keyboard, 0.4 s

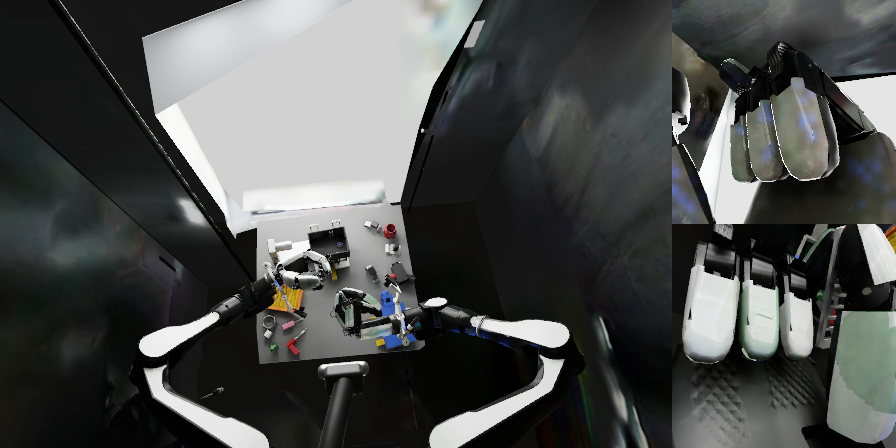R -6 976 266, -62 56 55, 75 19 64, 1, tips 47 81 65, 52 57 71, 23 78 2, 36 76 -13, 48 75 -28. L -53 923 299, 51 -86 -7, 63 31 71, 24, tips 30 -101 64, 34 -55 70, 9 -85 -1, 27 -83 -16, 40 -82 -29. Camera 1189, -2 90 43, 100 2 0

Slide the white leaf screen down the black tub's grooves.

R> a2 r49 w9 i4 q1 j8 x1 L> z6
